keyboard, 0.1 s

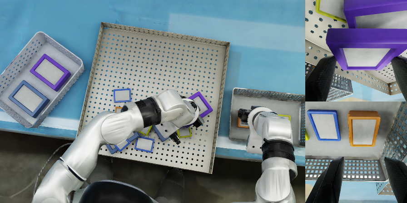R 276 895 141, 4 95 32, -100 1 9, 50. L 106 904 149, 26 95 19, -57 -1 82, 65. Camera 966, 0 98 19, 100 0 0

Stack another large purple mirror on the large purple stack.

R> a2 r1 w1 L> w1 x15
